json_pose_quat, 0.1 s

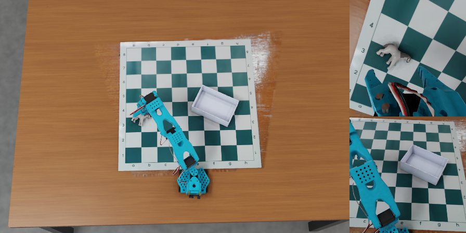R 220 166 74, 10 5 -99, 47 -88 0, 62. Camera -345 58 1629, 33 1 -94, 2 -100 0
{"arm": {"position": [0.220, 0.166, 0.074], "rotation": [0.012, -0.968, -0.242, -0.056], "gripper": 0.062}}

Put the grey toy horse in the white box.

{"arm": {"position": [0.217, 0.179, 0.065], "rotation": [0.006, -0.906, -0.416, -0.073], "gripper": 0.067}}
